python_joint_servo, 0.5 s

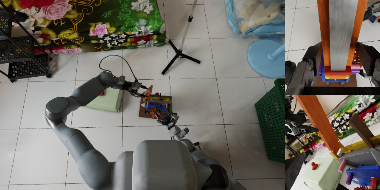R joints -86 54 -2 104 51 22 -7, 383 -61 290, 85 52 -7, 40 -73 -55, 100. L joints -14 -47 80 -74 -59 -13 51, 479 18 326, -9 -85 -52, -99 11 0, 50. Camera 59 51 1515, 32 0 -95, 0 -100 0
right.servo_j([-1.503, 0.939, -0.036, 1.820, 0.898, 0.384, -0.129])
right.gripper.move(0.100)
left.servo_j([-0.252, -0.822, 1.394, -1.295, -1.030, -0.222, 0.891])
left.gripper.move(0.050)

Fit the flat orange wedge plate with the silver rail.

right.gripper.move(0.101)
left.servo_j([-0.408, -0.919, 1.456, -1.448, -0.929, 0.161, 0.761])
left.gripper.move(0.036)
